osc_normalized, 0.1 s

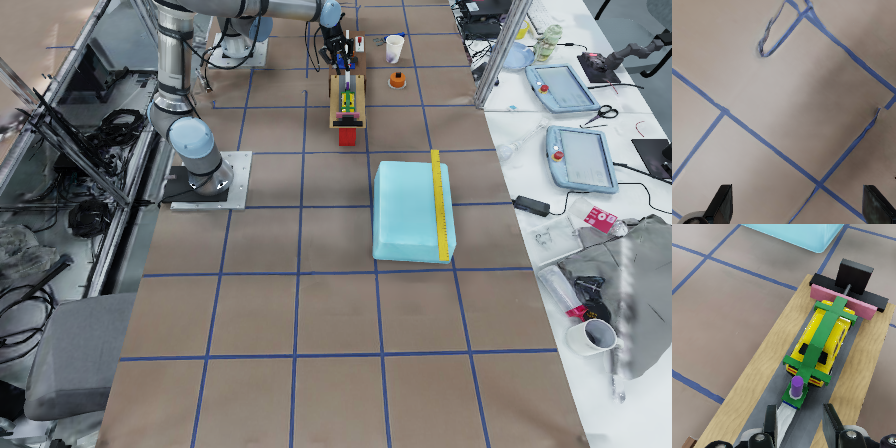R 463 4 168, 29 -54 -79, -88 -48 0, 34. L 374 613 285, 0 0 -100, 63 -78 0, 87. Camera 434 -1117 997, 0 49 -87, 100 -1 -1

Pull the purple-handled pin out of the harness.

[0.014, -0.028, -0.039, 0.000, 0.000, 0.000, 0.22, 0.000, 0.000, 0.000, 0.000, 0.000, 0.000, -1.00]
